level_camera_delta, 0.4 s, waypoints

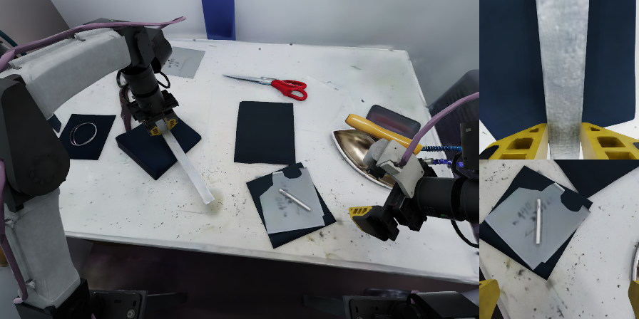R 227 403 154, -45 80 41, 61 -6 79, 94. L -209 484 363, -2 100 -4, 83 4 56, 23. Camera 555, -2 88 48, 100 2 0

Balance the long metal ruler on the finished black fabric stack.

R500500500500500500501 L501522508496517503493
